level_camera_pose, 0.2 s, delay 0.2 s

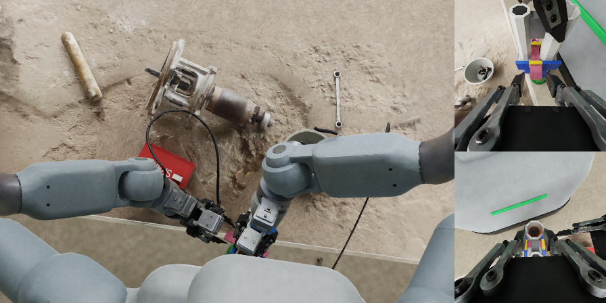R 37 1214 19, -26 81 -52, -89 0 46, 34. L 2 1268 69, 61 73 -31, -44 -1 -90, 40. Camera 1551, 0 98 21, 100 0 0
R509803255474581448411500546034 L500817267561573469456499410040

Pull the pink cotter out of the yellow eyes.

R509803255474581448411500546000 L501818266561573469455499410000
